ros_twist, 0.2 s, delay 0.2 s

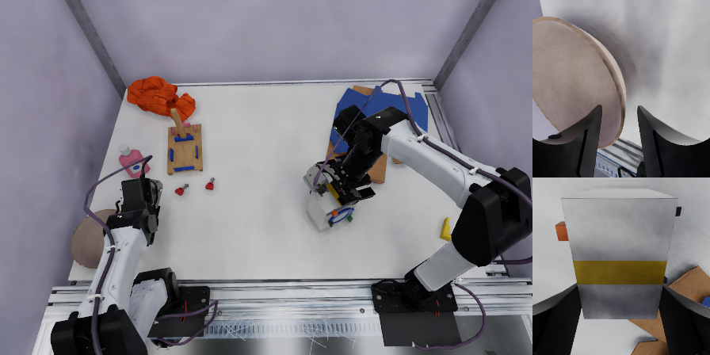R 244 -145 124, -14 30 -94, 90 44 1, 70. L 159 413 59, 35 48 -81, 2 -86 -50, 36. Camera -137 47 855, 50 1 -86, -1 -100 -2

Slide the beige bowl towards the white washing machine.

right_twist: {linear: {x: 0.000, y: 0.000, z: 0.000}, angular: {x: 0.00, y: 0.00, z: 0.00}}
right_gripper: {position: 0.028}
left_twist: {linear: {x: 0.001, y: 0.002, z: 0.001}, angular: {x: 0.00, y: 0.00, z: 0.00}}
left_gripper: {position: 0.036}
